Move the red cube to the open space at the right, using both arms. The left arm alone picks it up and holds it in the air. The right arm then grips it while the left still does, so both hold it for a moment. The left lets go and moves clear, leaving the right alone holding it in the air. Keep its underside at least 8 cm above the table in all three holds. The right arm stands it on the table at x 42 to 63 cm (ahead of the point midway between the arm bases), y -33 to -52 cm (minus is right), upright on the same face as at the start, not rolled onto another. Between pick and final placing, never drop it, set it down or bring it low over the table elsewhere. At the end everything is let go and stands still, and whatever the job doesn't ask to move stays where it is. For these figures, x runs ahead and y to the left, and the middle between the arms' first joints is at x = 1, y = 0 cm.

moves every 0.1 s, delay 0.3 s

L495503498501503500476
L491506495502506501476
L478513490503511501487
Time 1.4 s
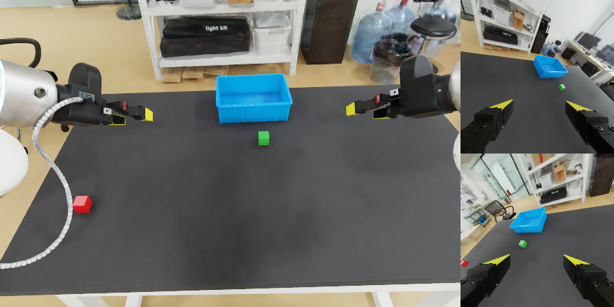C546 R573608386450566556586539533085e640510261 L445605381550565557587463466084e357526255

L468518486505516502500
L456524483505518501500
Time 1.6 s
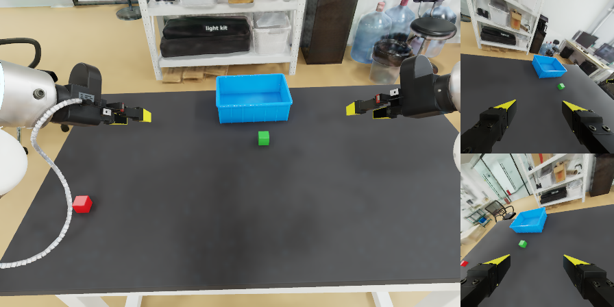C546 R573608386450566556586539533084e640510261 L445605381551565556586465462068e356527255

L451528480505520501500
L447528481506519501500
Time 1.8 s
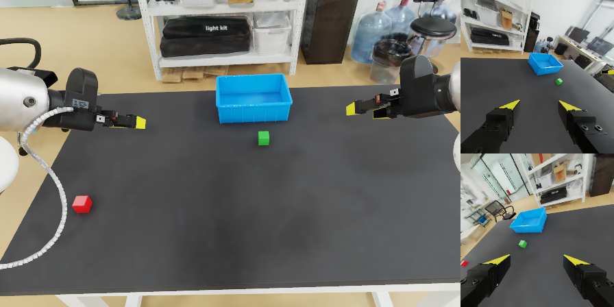C546 R573608386450566556586539533084e640510261 L442608378556564552581469450061e351530253

L446527482506519502500
L447527482506520503500
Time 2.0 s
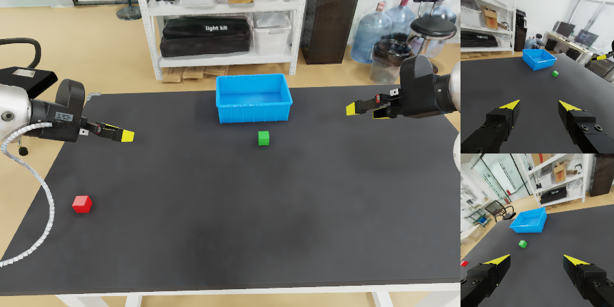C546 R573608386450566556586539533084e640510261 L435612374564563545572473435061e344535248

L445526485507520503500
L445526486507519503500
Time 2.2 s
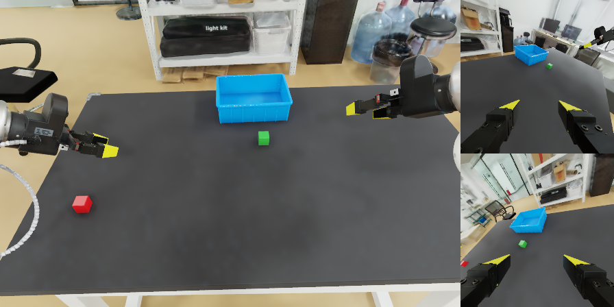C546 R573608386450566556586539533084e640510261 L427618369570561537560478423061e339538243

L446526486507519504500
L452524488506518504500
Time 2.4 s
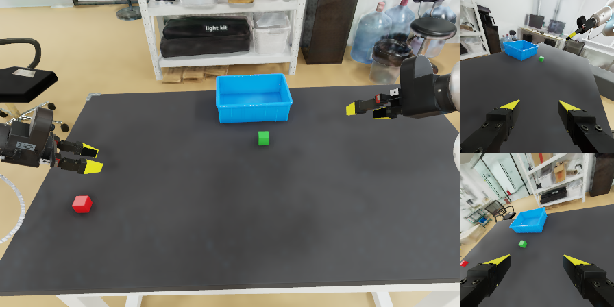C546 R573608386450566556586539533084e640510261 L419623364575561527545484412061e337540239

L457521490506516503500
L464518493505512502500
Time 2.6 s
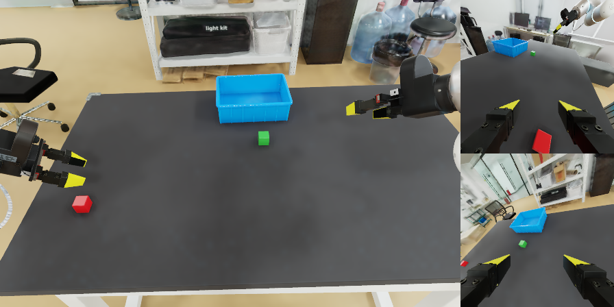C546 R573608386450566556586539533084e640510261 L411628360577561518530490405061e335542237

L469517493503509502500
L478513495502506501500
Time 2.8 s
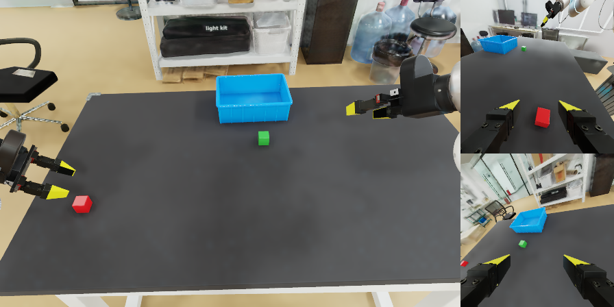C546 R573608386450566556586539533084e640510261 L403632356577563509516495401061e334544237

L484509498501502501500
L491505499
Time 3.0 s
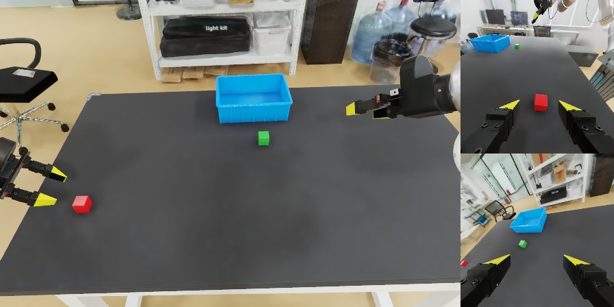C546 R573608386450566556586539533084e640510261 L397635354577563504507499400061e333545237

L497502499
hold
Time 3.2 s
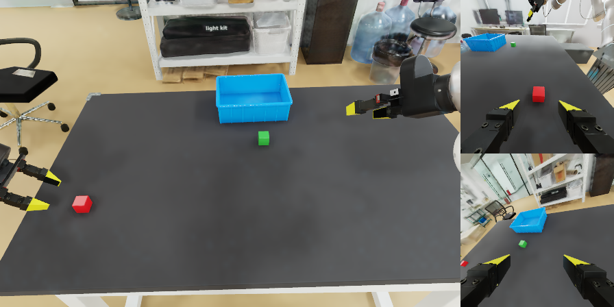C546 R573608386450566556586539533084e640510261 L393638354577564502503500400061e333547237

hold
L505505500500501500500
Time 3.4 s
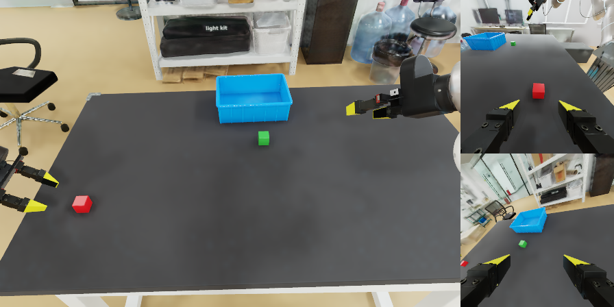C546 R573608386450566556586539533084e640510261 L392638353577564502503500400061e333547237

L510509500
L520515501500503500500
L527519501500504500500
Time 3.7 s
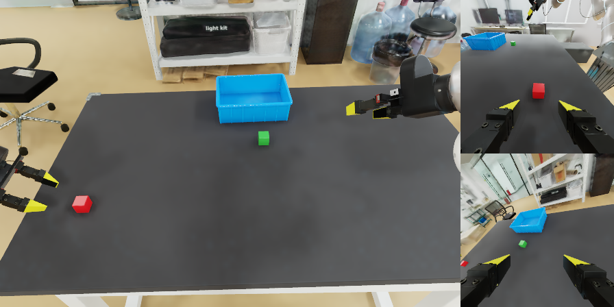C546 R573608386450566556586539533084e640510261 L392639353577564502503500400061e333547237

L526517502
L521513500
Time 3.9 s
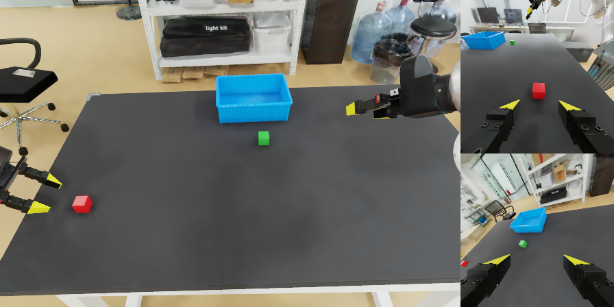C546 R573608386450566556586539533084e640510261 L394641353576565502502500400061e332549238

L515510499
L511508499
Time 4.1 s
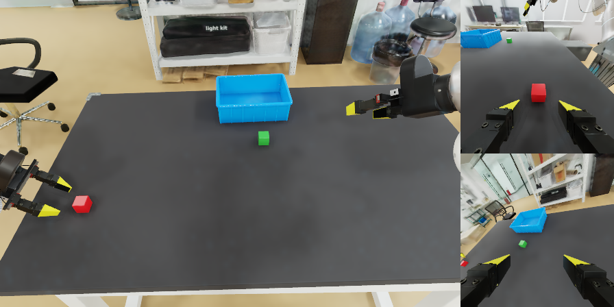C546 R573608386450566556586539533084e640510261 L398644354576565500500501400061e332551240

L508505500
L506504500
